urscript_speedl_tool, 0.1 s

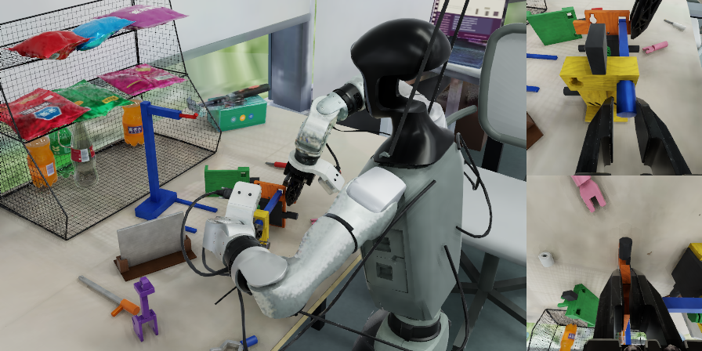R 56 634 1036, -26 96 11, -34 1 -94, 8. L -15 623 904, 30 51 81, 94 -1 -34, 17. Camera 710, 0 49 87, 100 0 0

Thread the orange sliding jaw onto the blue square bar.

speedl(in_tool([-0.002, 0.014, 0.000, 0.00, 0.00, 0.00]), a=5) # right
rq_move(255) # right
speedl(in_tool([0.000, 0.000, 0.000, 0.00, 0.00, 0.00]), a=5) # left
rq_move(255) # left
